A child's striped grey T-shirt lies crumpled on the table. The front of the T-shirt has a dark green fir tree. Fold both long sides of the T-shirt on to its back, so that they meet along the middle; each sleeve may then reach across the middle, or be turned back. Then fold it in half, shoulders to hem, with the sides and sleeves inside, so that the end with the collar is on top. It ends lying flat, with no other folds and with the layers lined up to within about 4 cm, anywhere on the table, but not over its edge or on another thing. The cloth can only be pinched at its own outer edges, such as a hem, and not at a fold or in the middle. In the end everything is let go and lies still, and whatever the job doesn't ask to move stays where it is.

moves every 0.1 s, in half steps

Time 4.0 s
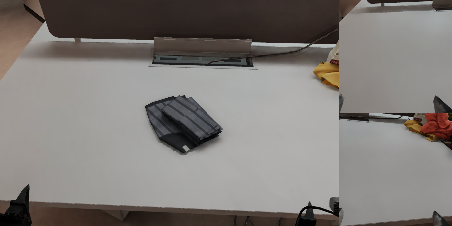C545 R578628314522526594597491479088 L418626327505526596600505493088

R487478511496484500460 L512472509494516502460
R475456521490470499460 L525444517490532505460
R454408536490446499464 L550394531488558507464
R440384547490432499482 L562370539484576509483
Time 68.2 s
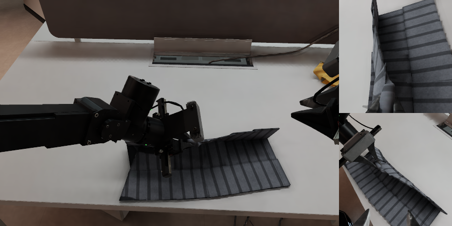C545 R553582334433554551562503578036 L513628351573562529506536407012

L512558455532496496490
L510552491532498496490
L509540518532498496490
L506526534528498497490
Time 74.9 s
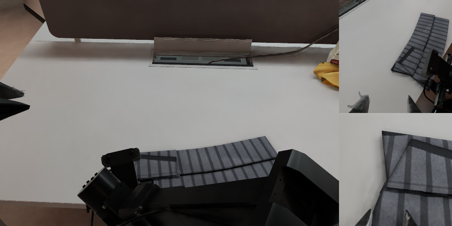C545 R478647336489569572599497517032 L438582341571554545555499416036

R500514498
R500514500
R500514500
R502514500
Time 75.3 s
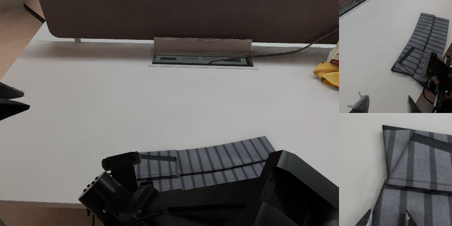C545 R478650336489569572599498517032 L438582341571554545555499416036

R502516500
R502514500
R502518498
R502524496
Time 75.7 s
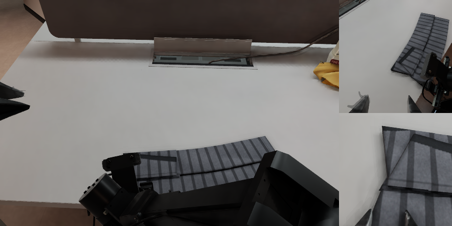C545 R477650337490567574599498516032 L438582341571554545555499416036

R504526496
R500500500500500500500
R500500500500500500500
R502504500
R502504500
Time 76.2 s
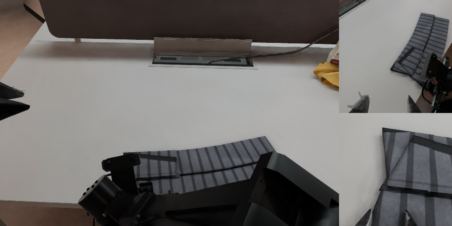C545 R477650337490565575599498515032 L438582341571554545555499416036

R502504500498500500469
R502504500498500500469
R504504500498500498483
R502504498498500498488
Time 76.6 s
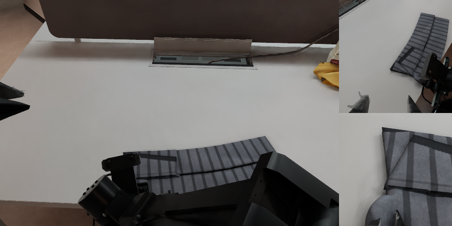C545 R477650337490565575599498515013 L438582341571554545555499416036

R502504498498500500488
R502504500498500500488
hold
R500504498
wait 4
R493500510496500498490
R485496523494502498490
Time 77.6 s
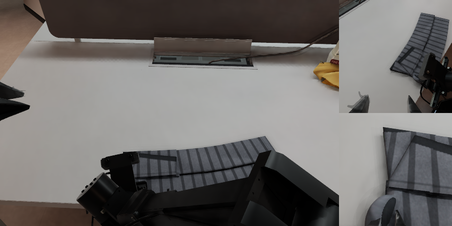C545 R476650339491567574599498515013 L438582341571554545555499416036

R476494539492506498490
R469494550494512500490
R467494556498516500490
R469494556500518500490
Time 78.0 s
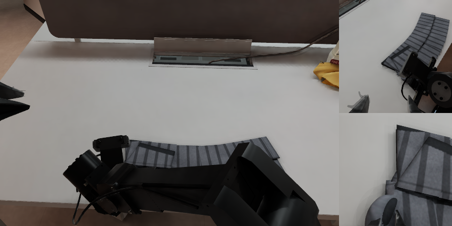C545 R470650349496569572600498507013 L438582341571554545555499416036

R474496547502516498490
R478496541502514498490
R485496529502510500490
R491496520500508500490
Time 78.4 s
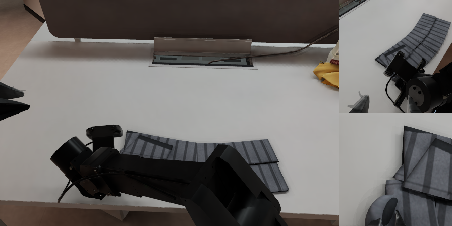C545 R466650356503569572600497499013 L438582341571554545555499416036

R495496510
R498498504
hold
R498496500
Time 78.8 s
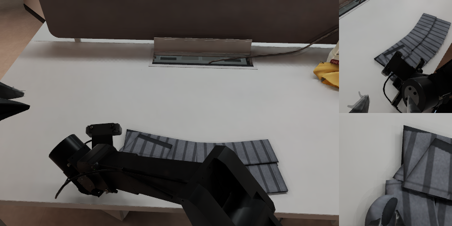C545 R465650357504569572600497498013 L438582341571554545555499416036

R498496500
R498496502
R498496502
R498496500
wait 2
R504476500502500506490
R508454500503500510490
R518418501503500516490
R528390507503500520490
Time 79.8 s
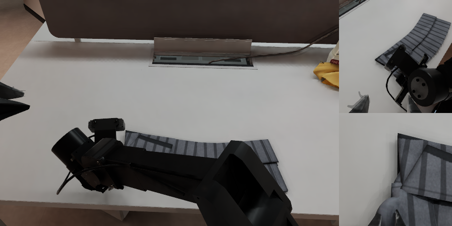C545 R467642356499570571600503499013 L438582341571554545555499416036

R544388506505500518490
R558398503503502512490
R564408501503500510490
R566408499503500510490
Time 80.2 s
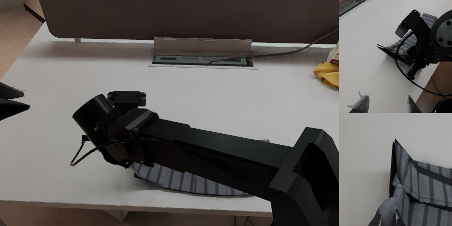C545 R478624356494570571599512497013 L438582341571554545555499416036

R574416498505498512490
R584428498505498514490
R588442497505498516490
R592448501505500518490
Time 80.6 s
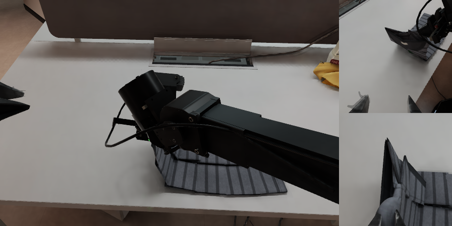C545 R495613354488570571598520497012 L438582341571554545555499416036

R594452499505500518490
R594456499507498518490
R596468499507498518490
R596480499507496516490
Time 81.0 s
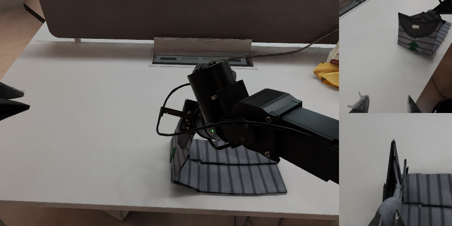C545 R518608353480568570595532496012 L438582341571554545555499416036

R596496499507496514490
R592508499507496510490
R590516499507496510490
R590520499509496510490
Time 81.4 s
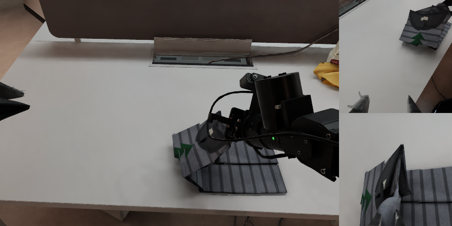C545 R535613351475567570592538496012 L438582341571554545555499416036

R588526499509496510490
R586530502508496508490
R578540502509496512490
R572548502511496513490
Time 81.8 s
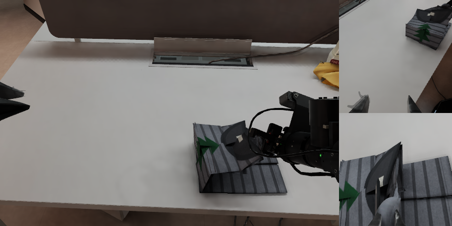C545 R552623350471565570589546495012 L438582341571554545555499416036

R566554503511494515490
R564556503511494515490
R554546505511494513490
R544538506511494511490
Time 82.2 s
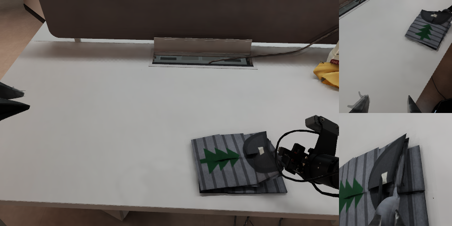C545 R566637349463560571582557495012 L438582341571554545555499416036

R530522506510494507490
R522514505508496504490
R510502505508496500490
R504496504506498498490
